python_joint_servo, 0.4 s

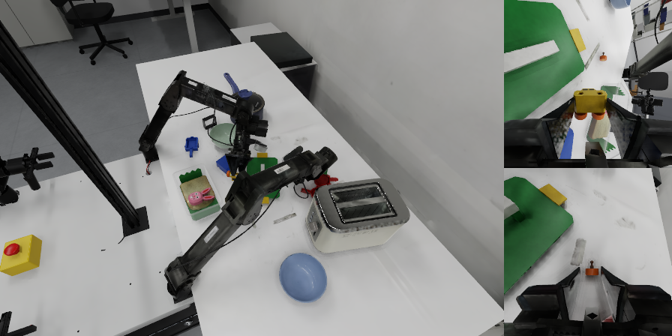R joints 15 144 132 -53 -32 -84, 532 -69 20, 19 61 -77, 93 15 35, 34. L joints -31 125 105 -72 48 22, 293 -17 63, -42 -63 -65, -58 -37 73, 54. Camera 123 -568 798, 24 58 -78, 92 -39 0
right.servo_j([0.258, 2.513, 2.299, -0.925, -0.555, -1.469])
right.gripper.move(0.034)
left.servo_j([-0.533, 2.189, 1.826, -1.265, 0.845, 0.381])
left.gripper.move(0.054)

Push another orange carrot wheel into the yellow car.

right.servo_j([0.258, 2.520, 2.312, -0.927, -0.540, -1.464])
right.gripper.move(0.033)
left.gripper.move(0.014)
